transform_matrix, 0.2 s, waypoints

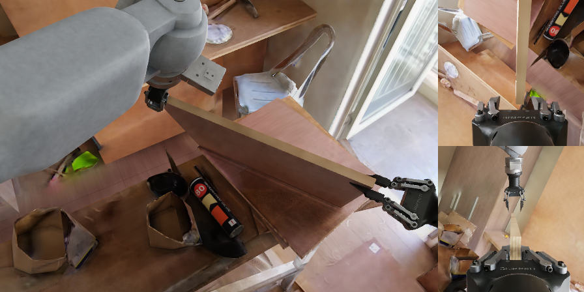R 363 -208 358, 59 80 -5, 75 -53 40, 17. L 594 133 395, 55 9 -83, -74 51 -43, 60. Camera 88 78 869, 60 -7 -80, -11 -99 0
right matrix: -0.297 0.750 0.592 0.363 0.275 -0.526 0.805 -0.208 0.914 0.401 -0.050 0.358; gripper: 0.017
left matrix: -0.389 -0.743 0.545 0.594 -0.855 0.511 0.087 0.133 -0.344 -0.432 -0.834 0.395; gripper: 0.060

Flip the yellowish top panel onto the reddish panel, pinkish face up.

right matrix: -0.306 0.744 0.594 0.363 0.272 -0.529 0.804 -0.208 0.912 0.408 -0.041 0.361; gripper: 0.000
left matrix: -0.396 -0.751 0.529 0.587 -0.849 0.518 0.100 0.135 -0.349 -0.409 -0.843 0.388; gripper: 0.061
